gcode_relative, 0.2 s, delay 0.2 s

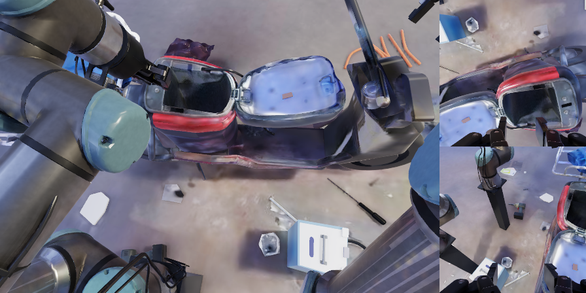R 538 -237 1037, -36 46 -81, 86 50 -10, 62. L 429 266 960, 35 -10 -93, 23 97 -2, 40. Camera 93 28 1397, 41 16 -90, 17 -98 -9

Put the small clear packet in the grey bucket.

T1 G91 G1 X0.0 Y0.0 Z0.0 A0.0 B0.0 C0.0 S61.9
T2 G91 G1 X4.8 Y-27.3 Z-52.5 A-1.5 B3.7 C-6.0 S40.5
